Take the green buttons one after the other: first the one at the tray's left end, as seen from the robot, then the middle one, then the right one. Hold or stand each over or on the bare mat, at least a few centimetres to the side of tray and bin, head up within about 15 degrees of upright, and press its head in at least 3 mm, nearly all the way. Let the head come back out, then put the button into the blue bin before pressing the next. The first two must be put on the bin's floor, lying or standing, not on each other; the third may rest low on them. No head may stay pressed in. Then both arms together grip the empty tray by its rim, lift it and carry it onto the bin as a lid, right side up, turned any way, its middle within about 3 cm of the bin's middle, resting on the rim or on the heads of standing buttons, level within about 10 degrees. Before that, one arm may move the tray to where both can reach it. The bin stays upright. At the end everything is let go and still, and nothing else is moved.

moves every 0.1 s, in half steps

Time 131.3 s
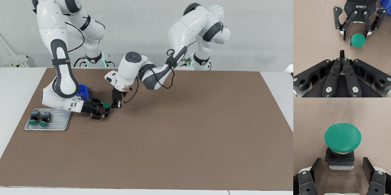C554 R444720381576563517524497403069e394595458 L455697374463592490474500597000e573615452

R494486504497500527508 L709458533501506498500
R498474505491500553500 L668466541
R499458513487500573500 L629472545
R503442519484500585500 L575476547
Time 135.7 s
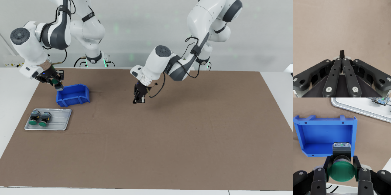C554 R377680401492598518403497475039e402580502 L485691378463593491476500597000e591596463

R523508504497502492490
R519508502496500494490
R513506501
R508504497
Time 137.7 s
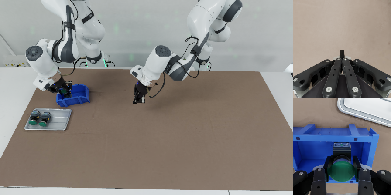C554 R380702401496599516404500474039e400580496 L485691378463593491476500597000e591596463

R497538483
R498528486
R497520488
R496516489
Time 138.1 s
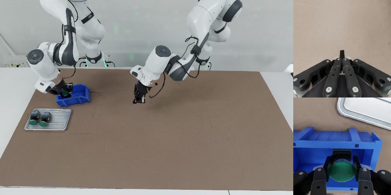C554 R381706400496599516404501473039e400581492 L485691378463593491476500597000e591596463

R496514489504504502514
R496514489504504502509
R496512489504504502509
R496508489
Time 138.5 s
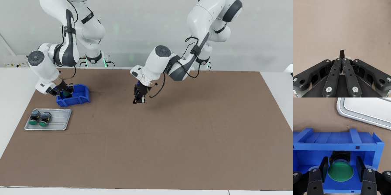C554 R381707400497599517403501475049e400581491 L485691378463593491476500597000e591596463

R495494491
R494480493
R495444498
R496414505
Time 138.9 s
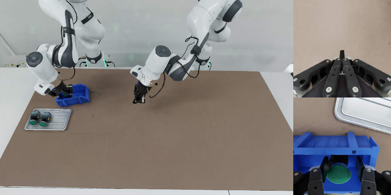C554 R380705398497598517403501476048e399581490 L485691378463593491476500597000e591596463

R491404500504502502500
R487402499505502502500
R462432472518510504500
R439464441532516506500
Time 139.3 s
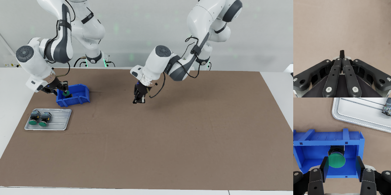C554 R379695395496598519403501478048e399581491 L485691378463593491476500597000e591596463

R411506405546524505500
R398540377552526506500
R413554391547522504500
R413570391545520503508
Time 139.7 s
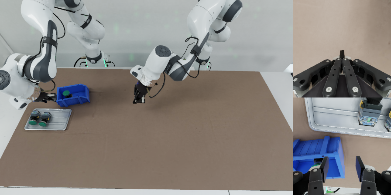C554 R366697381497591541400501491048e393593463 L485691378463593491476500597000e591596463

R420564400542520504508
R435538425531516503508
R449520442523510502500
R464506459515508500500
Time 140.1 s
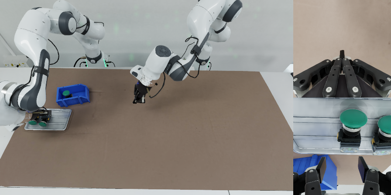C554 R359707371499584555400500498056e388611442 L485691378463593491476500597000e591596463

R477488479509504500500
R483478490
R487474501
R489474506
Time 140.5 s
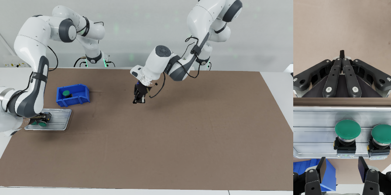C554 R357709367499582557400499500056e387618437 L485691378463593491476500597000e591596463

R489476510
R491480511
R491484509
R495488506
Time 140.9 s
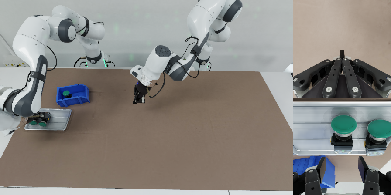C554 R356707368500582558400499501056e386618438 L485691378463593491476500597000e591596463

R500492504
R504496502
R504496502
R504496502
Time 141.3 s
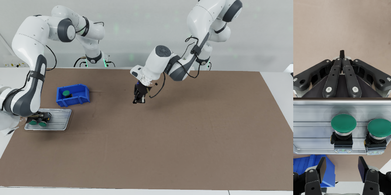C554 R356706368500582558400500501056e386618438 L485691378463593491476500597000e591596463

R501496503
R499496502
hold
hold
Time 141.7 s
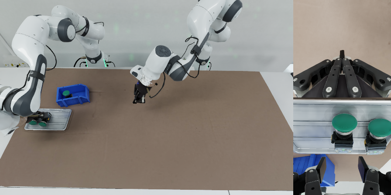C554 R356706368500582558400500500056e386618438 L485691378463593491476500597000e591596463

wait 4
R499510513
R498516523
R498538528
R497556525
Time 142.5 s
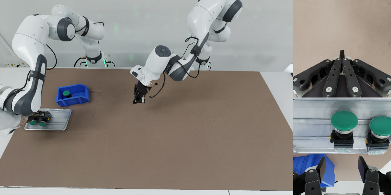C554 R356708370501581559400501500056e385617438 L485691378463593491476500597000e591596463

R498568519
R499572513
R499554506
R498538499
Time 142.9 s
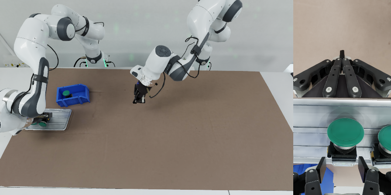C554 R356716373501581559400501500056e385617439 L485691378463593491476500597000e591596463

R498524495
R497516492
R498516490497502503460
R498516490497502503460
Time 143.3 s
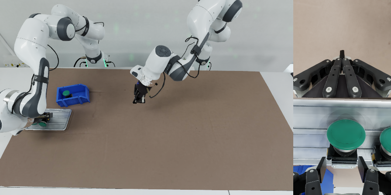C554 R356717373501581559400501499048e385617439 L485691378463593491476500597000e591596463

R498514490497502503460
R497514492497502503460
R497504492497502503461
R497496492497502501461
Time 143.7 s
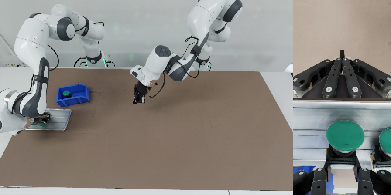C554 R356717373501581559400501500039e385617439 L485691378463593491476500597000e591596463

R499464493497502501461
R499434493
R520420496491492491490
R540412503484482482490
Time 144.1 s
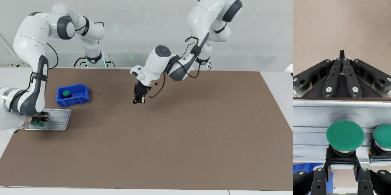C554 R356713371500583556400501498039e386614441 L485691378463593491476500597000e591596463

R582430513474464464490
R615452523465450451490
R638472534458442442490
R644480546456440438490
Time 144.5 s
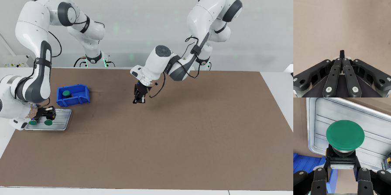C554 R370708369507591541406520471039e389603450 L485691378463593491476500597000e591596463

R644482550454438437490 L491500500
R640480550454438437490 L479502502
R637480547453438439490 L462502502
R635480541453438439490 L442504502
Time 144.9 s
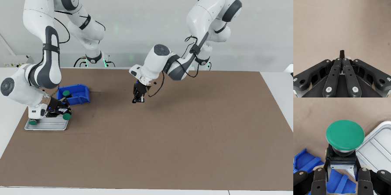C554 R392707373526593525432536436039e392592463 L484690379464593490476501597000e590597463

R633482536453440439490 L428508500
R633482532451440438490 L418516498
R631480526450438440490 L413522493
R630480524450438440490 L410526490
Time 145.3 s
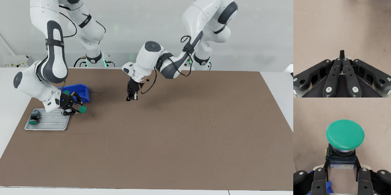C554 R412707377548586515469533411039e394589469 L475689381465593489476502597000e586599462

R631478520450438440490 L411526488
R633476516448440439490 L411526488
R628478514452442441490 L411526488
R624480512456444443490 L411524488
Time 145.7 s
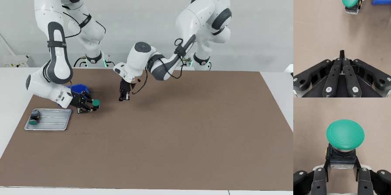C554 R431707381566574514506513401039e395589469 L465691381465593490476501597000e580604458

R596504506467458452490 L411524488
R570528496478470461490 L411524488
R542546490488484473490 L411526488
R527554484494492480490 L411528488
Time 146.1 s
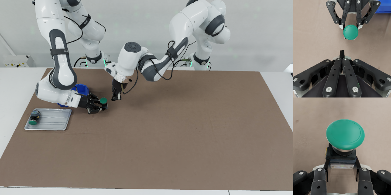C554 R440713384572566519524502403039e393591464 L454691382465593490476501597000e574610456

R520540476494498484490 L411528488
R518522471495502487490 L411528488
R519506469495502487490 L422528489
R519496469496502489490 L431528486
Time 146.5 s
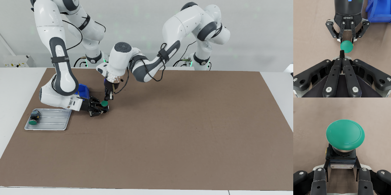C554 R440720385573565519524501403039e392594460 L445691383465593490476501597000e568616455

R519494469496502489490 L452536485
R518496471496502489490 L467544485
R518498471496502489490 L478560486
R516496470496502489490 L483572488
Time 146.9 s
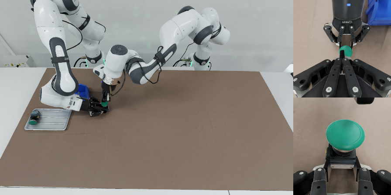C554 R440720385574565519524501403039e391594460 L441695382465593491476500597000e564621454

R515496472496502489490 L483572488
R515496472496502489490 L481568489
R515496472496502489490 L482552492
R513496475497502492490 L482538492
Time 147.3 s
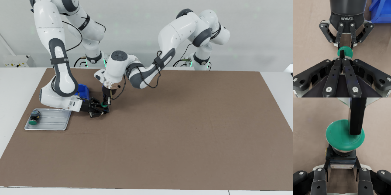C554 R441720383575563518524499403039e391595459 L441701382465593491476500597000e563623453

R510496483498500495490 L484528493
R507496490 L485526495
R504496495 L486528496
R502496501 L486528496
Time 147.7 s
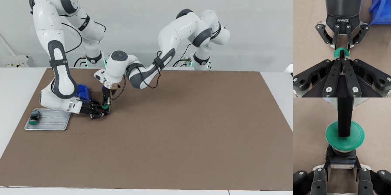C554 R442720381576562517524498403039e391597457 L441701381464593491476500597000e563624452

R500496504 L486528496
R500496504 L488526497
R500496504 L491520496
R500496504 L496518498
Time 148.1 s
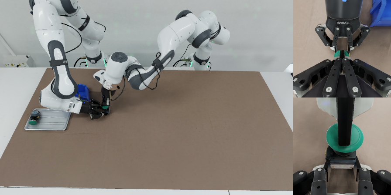C554 R442721381576562517524498403039e391597457 L439702381463592490476500597000e562625452

R500496504 L500518500
R500496504 L502518501
R500496504 L502518501
R500496504 L502518501
R500496504 L502518501
R500496504 L502518501
R500496504 L502518501
R500496504 L502518501
R500496504 L502518501
R500496504 L502506501
R501498503 L502494501
R499500502 L512468499
R500502500 L522444499
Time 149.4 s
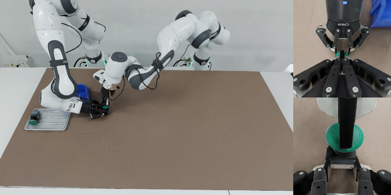C554 R442720381577562518524498403039e390597457 L439701380462592490475500597000e563624452

R498502499500500500539 L570440496
R496504498500502500539 L615444497
R495504496499502502539 L667450501504504495500
R494504495498502504532 L699454511503506497500
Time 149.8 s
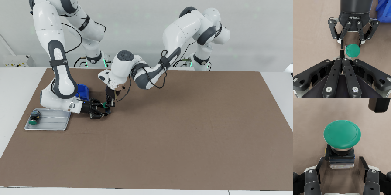C554 R443720381577561518524498403063e391596457 L450697375463592489474501597000e570618452

R494498495495502515520 L714458522503506497500
R494494495493502530508 L716464532503506497500
R495482496488502556500 L679472542503504497500
R497474503485500577500 L639478543
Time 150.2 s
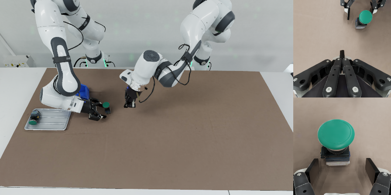C554 R442720379572567516523498403078e392595459 L473693372463592491475500597000e584605455

R501462507480500592500 L585482545
R501452507477500595500 L546486543
R499448508474502596500 L527486538
R494452504472502591500 L518486532
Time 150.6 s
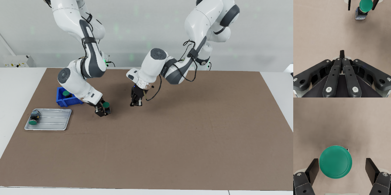C554 R443713380527596510525503403078e404587472 L482693375465593491474500597000e589600459

R489458500473502584500 L518484528
R492462494474500576500 L519482526
R493474490480500554500 L521484522
R495480491487500538500 L520488520
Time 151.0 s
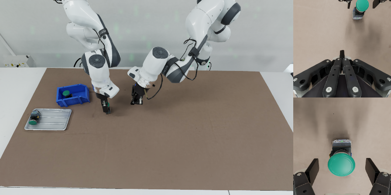C554 R442709382490600499524502403078e408585479 L483691377463593492476499597000e590598460

R495484487493500521500 L514494513
R495486482494500513500 L506498507
R497490481495500506460
R498492484495500506460 L495504498
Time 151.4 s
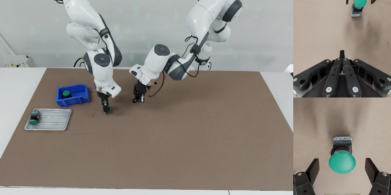C554 R442708381485599498523502403077e409585479 L485691378464593491476500597000e591596463

R498494484496500505460 L494504495
R500492485496498505460 L494504495
R501494487497498503460 L494502495
R504496491498500504461 L494502495
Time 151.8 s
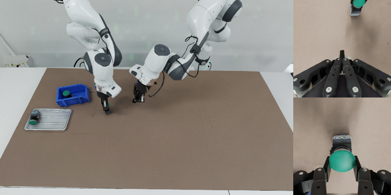C554 R441707380484599497524500403039e409585479 L485691378464593491476500597000e591596463

R502498495499500502461 L494502495
R503498497500500500461 L494502495
R502474496 L494502495
R501450498 L494502495
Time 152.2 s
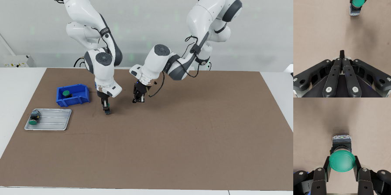C554 R442706380483598496523500403039e409585479 L485691378464593491476500597000e591596463

R500404500 L494502495
R500364504 L494502495
R487358518502514496490 L495500498
R474370532500528496490 L496500498
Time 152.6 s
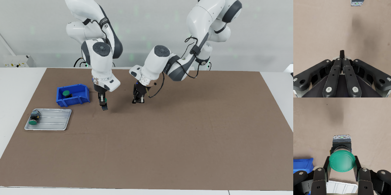C554 R440688378480598497518501402039e409583485 L484691378463593492476499597000e591597462

R450418548501552494490
R432460557501574494490
R418490564501588494490
R411506570501594494490
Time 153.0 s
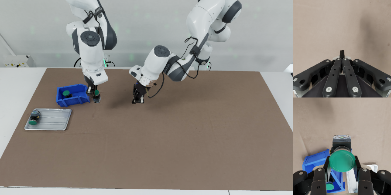C554 R432679383480598502488500401039e408581491 L484691378463593492476499597000e591597462

R408510572499596493490
R408508577498598495490
R410504578498598495490
R414502579496598494490
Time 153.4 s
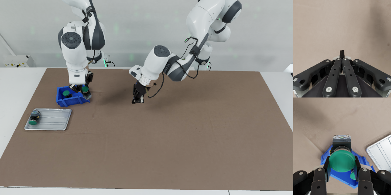C554 R415680392484598513436499423039e406581497 L484691378463593492476499597000e591597462

R416500578496598494490
R417500577496598494490
R432502568496582494490
R448502557496568494490
